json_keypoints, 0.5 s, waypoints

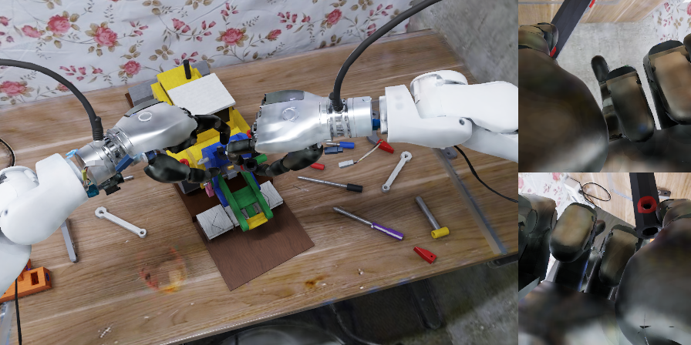R 451 -10 323, 0 54 -84, -47 -74 -48, 20, tips 53 -139 240, 53 -170 241, 48 -134 149, 70 -130 139, 78 -143 115. L 483 35 326, -2 -67 -74, 79 -47 40, 38, tips -28 133 240, -28 180 241, -7 147 143, 14 148 139, 24 161 123. Camera 64 92 893, 54 -16 -83, -29 -96 0
{"right": {"points": [450.4, -75.1, 423.8, 460.2, 4.4, 332.3, 441.5, -24.9, 313.4], "thumb": [52.8, -139.2, 240.4], "index": [53.3, -170.3, 240.8], "middle": [48.3, -134.0, 149.1], "ring": [70.2, -130.1, 139.0], "little": [78.3, -142.9, 115.4]}, "left": {"points": [486.0, 115.1, 415.0, 506.1, 21.1, 337.4, 460.2, 48.8, 314.1], "thumb": [-27.7, 132.9, 240.4], "index": [-27.8, 180.0, 240.5], "middle": [-6.8, 147.5, 142.7], "ring": [13.8, 148.2, 139.1], "little": [24.2, 161.2, 122.7]}}

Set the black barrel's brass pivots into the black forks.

{"right": {"points": [450.5, -75.0, 423.9, 455.6, -2.8, 327.7, 446.1, -17.6, 318.2], "thumb": [52.8, -139.1, 240.5]}, "left": {"points": [483.2, 74.1, 375.7, 503.8, -21.6, 299.9, 456.0, 7.7, 274.8], "thumb": [-27.6, 133.1, 240.3], "index": [-27.7, 179.6, 240.4]}}
